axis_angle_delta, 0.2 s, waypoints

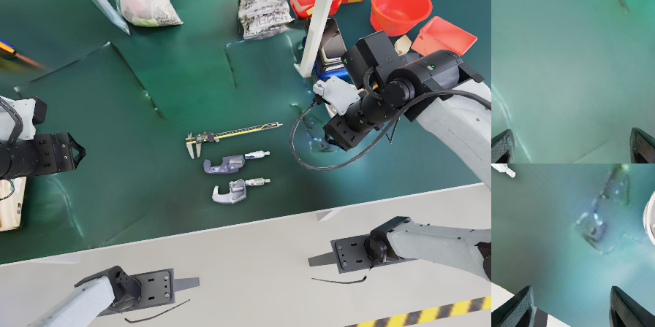R 251 -228 192, 27 10 -96, 57 -82 7, 53. L 270 346 244, 46 -3 -89, -2 -100 2, 78. Camera -4 5 700, 39 -4 -92, -16 -99 -3

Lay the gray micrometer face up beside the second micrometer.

right position: 0.2 -0.2 0.9; rotation: 0.29 -0.92 -0.27 1.6
left rotation: 0.13 -0.83 -0.54 0.1; gripper: 7.9
